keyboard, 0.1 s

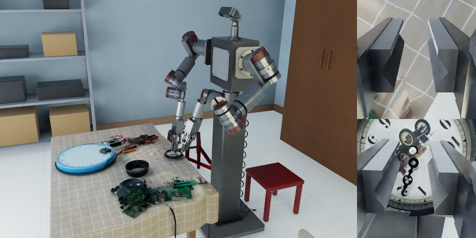R -27 865 1821, -15 99 -8, -44 0 90, 21. L 38 769 1634, -26 94 20, 65 1 76, 17. Camera 916, 0 34 94, 100 0 0

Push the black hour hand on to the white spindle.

-
